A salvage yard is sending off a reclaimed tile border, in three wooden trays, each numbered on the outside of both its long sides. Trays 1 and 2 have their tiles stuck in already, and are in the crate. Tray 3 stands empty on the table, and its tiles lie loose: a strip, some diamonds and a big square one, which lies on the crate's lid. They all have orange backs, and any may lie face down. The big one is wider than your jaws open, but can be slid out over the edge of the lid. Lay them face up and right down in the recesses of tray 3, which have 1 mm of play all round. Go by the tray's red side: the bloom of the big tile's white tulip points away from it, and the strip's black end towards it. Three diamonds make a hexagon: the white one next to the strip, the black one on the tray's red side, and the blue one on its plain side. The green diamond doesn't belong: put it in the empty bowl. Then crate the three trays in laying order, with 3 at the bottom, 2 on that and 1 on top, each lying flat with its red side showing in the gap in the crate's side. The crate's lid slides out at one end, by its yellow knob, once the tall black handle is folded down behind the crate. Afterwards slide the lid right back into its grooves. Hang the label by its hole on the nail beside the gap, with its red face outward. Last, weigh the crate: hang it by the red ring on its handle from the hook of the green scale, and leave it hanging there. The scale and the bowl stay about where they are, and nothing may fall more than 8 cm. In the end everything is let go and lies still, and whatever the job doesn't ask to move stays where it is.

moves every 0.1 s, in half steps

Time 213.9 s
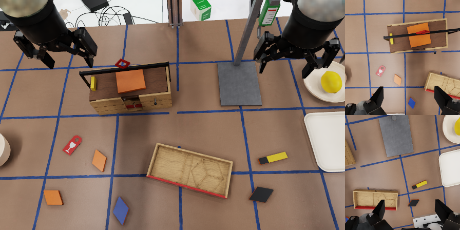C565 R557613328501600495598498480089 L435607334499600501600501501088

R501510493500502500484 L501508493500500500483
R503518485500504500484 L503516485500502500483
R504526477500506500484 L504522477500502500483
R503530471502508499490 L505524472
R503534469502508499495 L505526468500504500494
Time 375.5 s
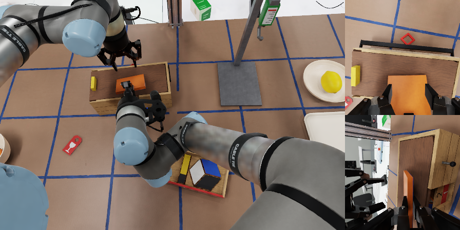C565 R456661353483553583511585448011 L452656370500600500598500521061

R502464499
R501456497
R501460497497500499490
R503468494495500498490 L492500490500500500469
R504476491492500498490 L485500481500500500469
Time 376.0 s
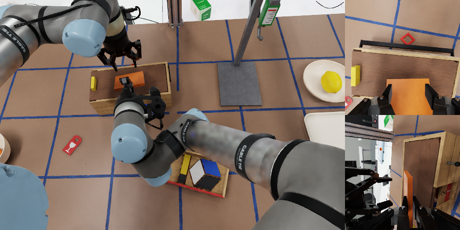C565 R456655352483554582511584447011 L452656369500600500598500521061

R507480487487500498490 L477500471500500500469
R507484485486500496490 L473498467
R510486481485500497490 L471498463500500500481
R510490481485500497490 L470498462
R510490481485500497490 L470498462
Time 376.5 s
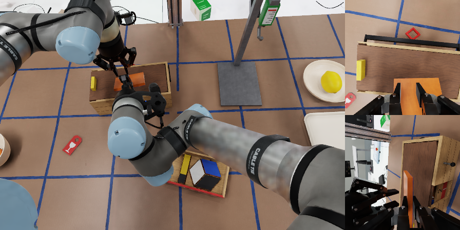C565 R457652350483560579512580442011 L448656364500600500598500521030

R508492482485500497490 L472498465
R510492481485500497490 L472498465
R510492481485500497490 L472498465
R512492480484500495490 L471498463
R511494478484500495490 L470498462
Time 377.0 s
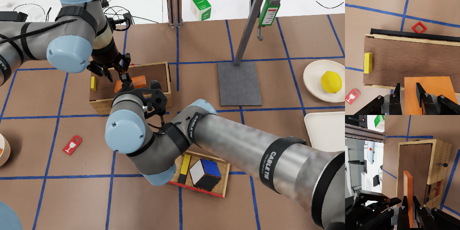C565 R459651348484566574513575436011 L444656359500600499598500521030

R511494478482500496490 L470498462
R511492478482500496490 L470498462
R511492478482500496490 L469498460
R510492481485500497490 L472498465
R510492481485500497490 L472498465
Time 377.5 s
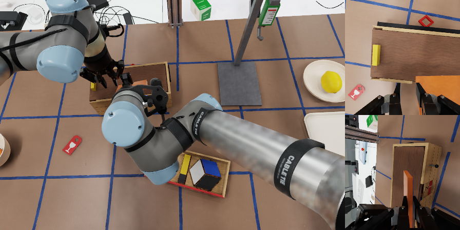C565 R460650345486572567515569429011 L440657353500600499598500521030

R510492481485500497490 L472498465
R510492481484500495490 L471498463
R512492480482500496490 L470498462
R511490478482500496490 L470498462
R511490478482500496490 L469498460
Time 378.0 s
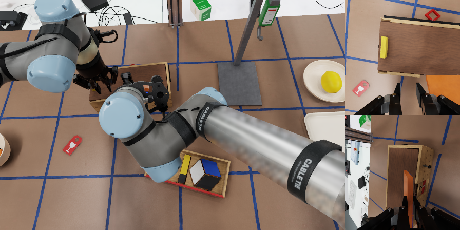C565 R462649342487578562516563424011 L436657348500600499598500521030

R511490478482500496490 L469498460
R510492481485500497490 L474498464
R510492481485500497490 L474498464
R510492481485500497490 L474500464
R510492481485500497490 L471500463
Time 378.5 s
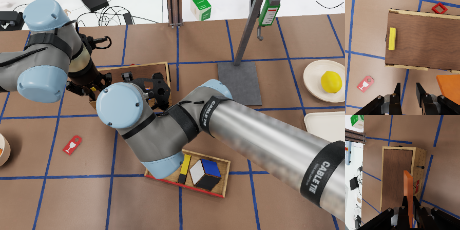C565 R463648339489583554517555419011 L432657342500600499598500521030

R511490478482500496490 L470500462
R511490478482500496490 L470500462
R511490478482502496490 L469498460
R511490478482502496490 L469498460
R510492481485502497490 L472498465
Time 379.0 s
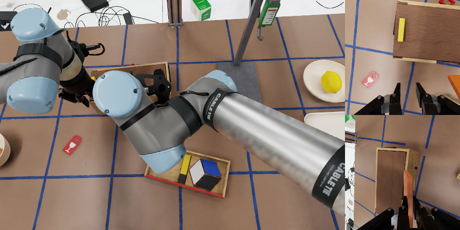C565 R465646336490588547518548414011 L427657336500600499598500521030

R510492481485500497490 L472498465
R510492481485500497490 L472500465
R509492479485500497490 L471500463
R511492478482500496490 L470500462
R511490478482500496490 L470500462
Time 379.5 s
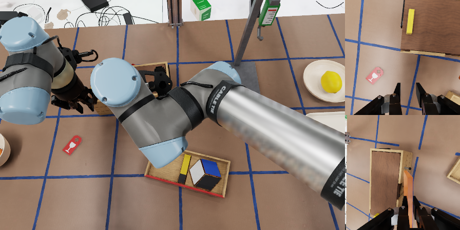C565 R466645333492592539519540410011 L423657330500600499598500521030

R511490478482500496490 L470500462
R511490478482500496490 L472498461
R510492481485500497490 L474498464
R507494485487500498490 L475498466
R506496490493500499490 L477500470
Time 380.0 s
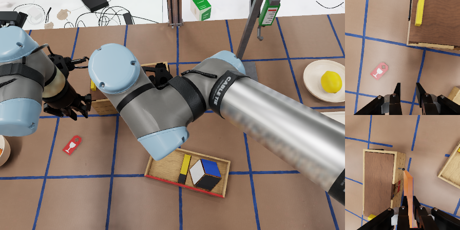C565 R467644330493595531519532407011 L419657325500600499598500521030

R503496494 L478500473
R501498497 L479500475
L480500477
L484498479
L485498481
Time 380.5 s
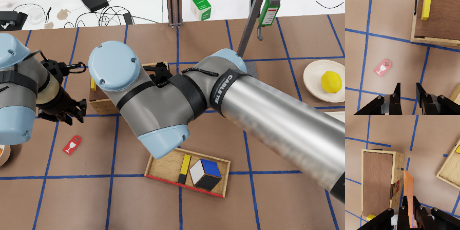C565 R467644330493595530519531407011 L416657321500600499598500521030

L486498483
L487498484
L488500486
L491500487
L492500489
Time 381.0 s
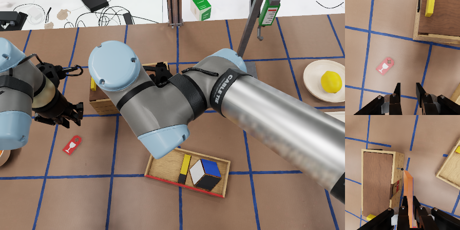C565 R468644330493595530519531407011 L415657319500600500598500521030

L492498489
L492498490
L492498490
L493498492
L493500492
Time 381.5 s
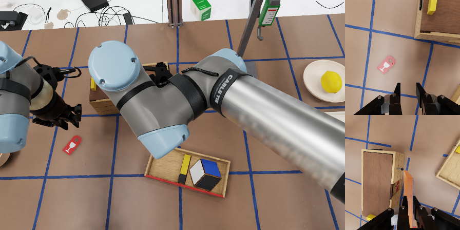C565 R468644330493595530519531407011 L414657317500600500598500521030

L493500492
L493500492
L493500492
L494498494
L494498494
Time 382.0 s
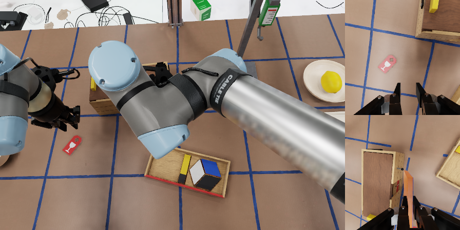C565 R467644330493595530519531407011 L413657316500600500598500521030

L494498494
L493500492
L494500494
L497500495
hold
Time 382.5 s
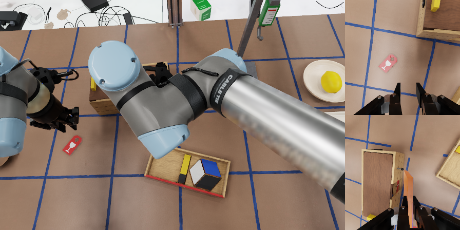C565 R467644330493595530519531407011 L412657315500600500598500521030

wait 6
R506506490492512507490
R513512482485524515490
R517518473478534523490
R521520468472542529490
R524522464471546530490
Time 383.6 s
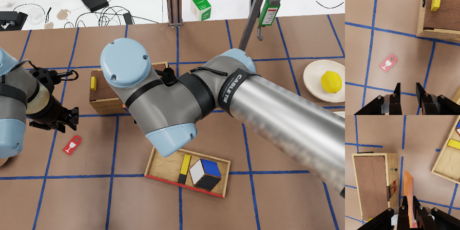C565 R469645328490596525508526404011 L412657315500600500598500521030

R523522462470546532490
R525522462470548532490
R523522462468548533490
R523522462468548533490
R523522462468548533490
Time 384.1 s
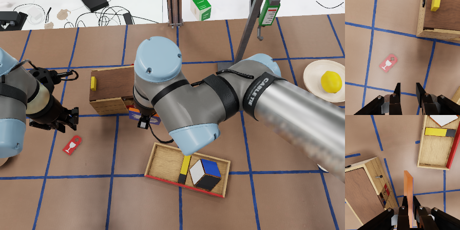C565 R473649321477596513478508403011 L412657315500600500598500521030

R523522462468548533490
R523522462470548532490
R523522462470548532490
R521522463470548532490
R521522463468548533490
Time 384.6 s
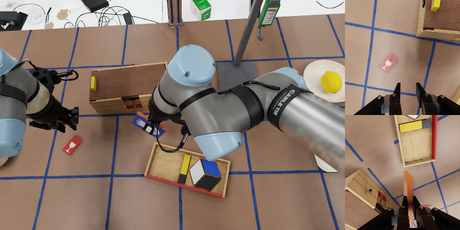C565 R476652316465593506457489410011 L412657315500600500598500521030

R521520463468550533490
R523520462468550533490
R523520462468550533490
R518516470474540528490 L510502492500502500500
R514514476480532522490 L520502487500504500500
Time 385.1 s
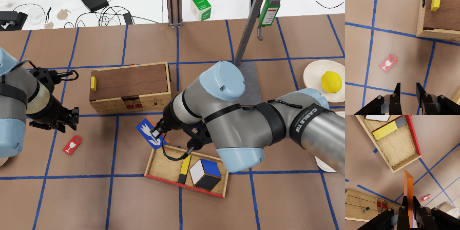C565 R479656310449586502439465429011 L412657315500600500598500520030

R511510483486522517490 L528504480500506500500
R508508486489518513490 L535506476500508500500
R508506489491514512490 L538506473500508500500
R506506490491514509490 L539506472500508500500
R506504490491514509490 L541506471500508500500
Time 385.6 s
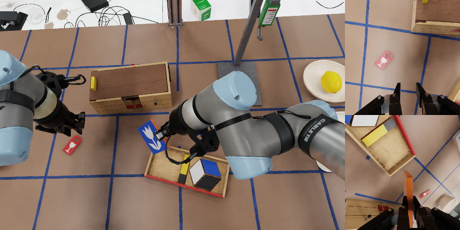C565 R481657308443582502435457437011 L417658312500600500599500517030

R505504493493512508490 L538506473500508500500
R505504493493512508490 L538506474500508500500
R507504492493512508490 L538506474500508500500
R507504492493512508490 L540506473500508500500
R506506490491512509490 L539508472500508500500
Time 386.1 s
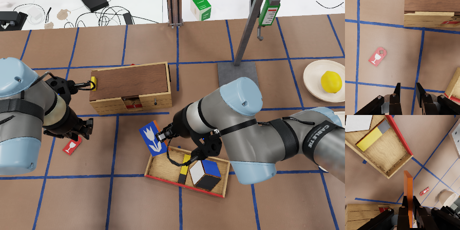C565 R482658307440580503433452443011 L423659308500600500599500513030

R506506490491512509490 L541508471500508500500
R506506490491512509490 L541508471500508500500
R506506490491512509490 L541508471500508500500
R505504493493512508490 L538506473500508500500
R505504493493512508490 L536506474500508500500
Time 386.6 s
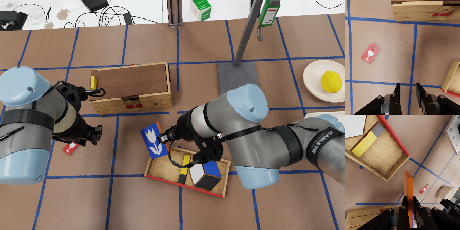C565 R482659306437577503433447449011 L429660304500600500600500509030

R505504493493512508490 L538506473500508500500
R507504492493512508490 L538506473500508500500
R506504490491512509490 L539506472500508500500
R506504490491512509490 L541506471500508500500
R506504490491514509490 L541508471500508500500
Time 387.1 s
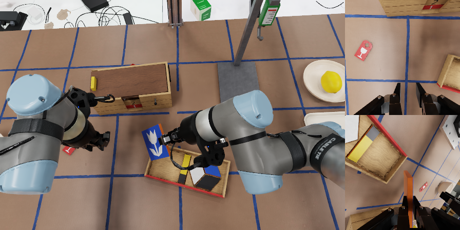C565 R483659304434575504432442456011 L435661300500600500600500504030

R506506490491514509490 L541508471500508500500
R505504493493512508490 L538506474500508500500
R505506493493512508490 L538506474500508500500
R505504493493512508490 L538506473500508500500
R507506492493512508490 L538506473500508500500
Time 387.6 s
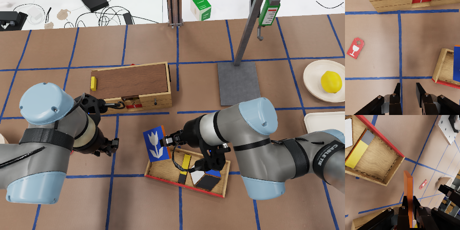C565 R484660303431572506432437463011 L441662296500600500600500500030

R506506490491512509490 L539508472500508500500
R506506490491512509490 L539508472500508500500
R506506490491512509490 L541508471500508500500
R506506490491512509490 L541508471500508500500
R505506493493512508490 L538506473500508500500
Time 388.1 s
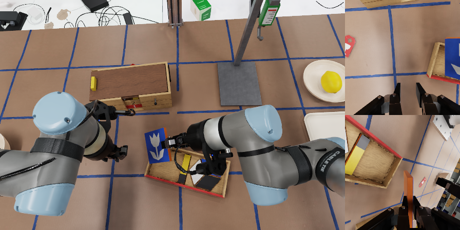C565 R485661302428569507433433469011 L447663292500600500600500496030

R505506493493512508490 L538506473500508500500
R505506493493512508490 L538506473500508500500
R507506492490512508490 L538506473500508500500
R506506490490512508490 L539506472500508500500
R506506490491512509490 L539506472500508500500
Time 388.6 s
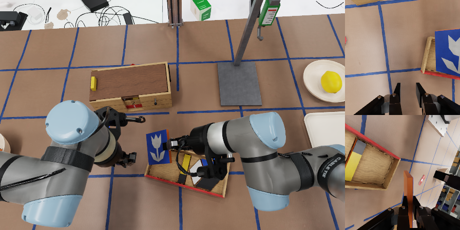C565 R486662301426566509434429476011 L453664288500600499600500492030

R506508490491512509490 L539508472500508500500
R506508490491512509490 L541508471500508500500
R507506492491512509490 L536508474500508500500
R507506492491512509490 L538508473500508500500
R507506492493512508490 L538508473500508500500
